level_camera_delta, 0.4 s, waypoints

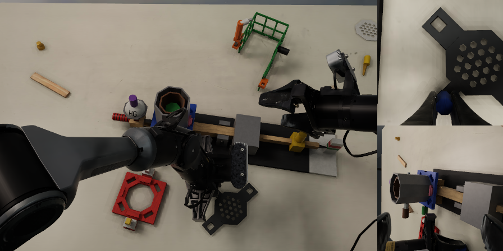R 168 540 301, -75 57 34, 60 80 -2, 90. L 59 684 197, 33 94 -3, -10 1 -100, 13. Camera 705, 1 90 44, 100 -1 0

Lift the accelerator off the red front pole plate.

R500501500499499500499 L500500500500501500516
